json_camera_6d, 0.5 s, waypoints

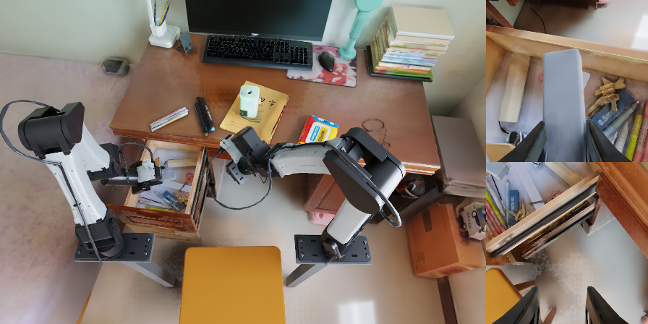R -33 20 906, -48 12 87, 65 -62 44, 33. L -305 60 1020, 63 9 77, 20 94 -27, 27. Camera 824, 1 -50 -87
{"right": {"position": [-0.033, 0.020, 0.906], "rotation": [-0.586, -0.780, -0.221, 0.653, -0.615, 0.442], "gripper": 0.033}, "left": {"position": [-0.305, 0.060, 1.020], "rotation": [0.748, -0.330, -0.576, 0.204, 0.940, -0.274], "gripper": 0.027}}

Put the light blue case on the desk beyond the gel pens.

{"right": {"position": [-0.098, 0.044, 0.949], "rotation": [-0.643, -0.719, -0.262, 0.559, -0.675, 0.482], "gripper": 0.032}, "left": {"position": [-0.322, 0.021, 0.955], "rotation": [0.749, -0.242, -0.617, 0.124, 0.966, -0.228], "gripper": 0.011}}
